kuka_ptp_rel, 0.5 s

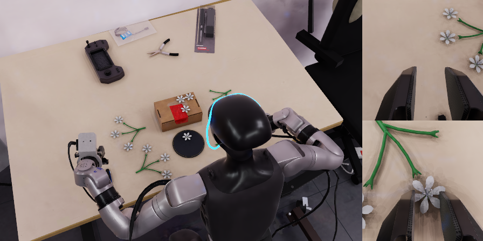R joints 0 -60 1 -12 24 23 54, 230 -184 12, 33 62 -71, 87 -49 -2, 22. L joints -13 53 30 -2 -20 50 -49, 308 315 94, 77 -26 -58, -31 -95 1, 27. Camera -301 267 1070, 52 -20 -83, -36 -93 0

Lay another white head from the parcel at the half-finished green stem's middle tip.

R: PTP_REL {A1 -0.47, A2 -1.17, A3 -1.06, A4 -1.94, A5 1.61, A6 2.55, A7 0.21}
R: GRIP(36.6)
L: GRIP(26.7)
